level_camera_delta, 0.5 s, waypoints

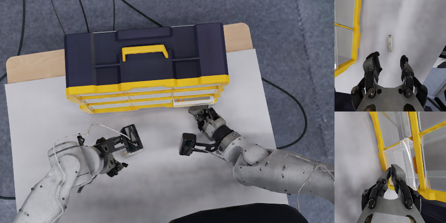R 79 1223 205, -62 37 69, 16 -80 57, 0. L -137 1180 63, 36 92 16, 39 1 -92, 53. Camera 1275, 0 99 16, 100 0 0

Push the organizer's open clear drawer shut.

R499499510500500500501 L492481496499499500515
